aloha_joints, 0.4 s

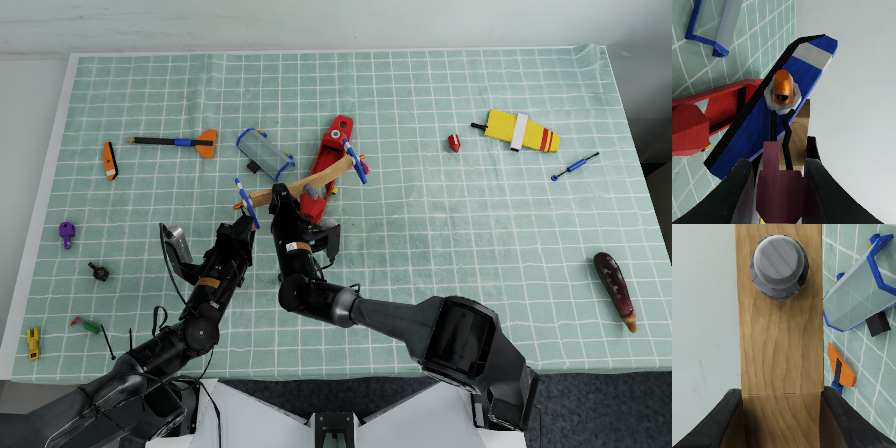R joints 66 116 -74 81 -50 41, 356 94 162, 92 23 -31, -32 3 -95, 30. L joints -46 63 -23 -68 -31 -43, 285 149 190, 90 -26 -36, 36 -3 93, 20. Camera 6 0 928, 36 -1 -93, -2 -100 0
[-0.801, 1.096, -0.400, -1.184, -0.545, -0.747, 0.19, 1.160, 2.023, -1.289, 1.412, -0.881, 0.719, 0.29]

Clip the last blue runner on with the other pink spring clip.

[-0.794, 1.099, -0.405, -1.171, -0.545, -0.756, 0.13, 1.160, 2.023, -1.289, 1.412, -0.881, 0.719, 0.17]
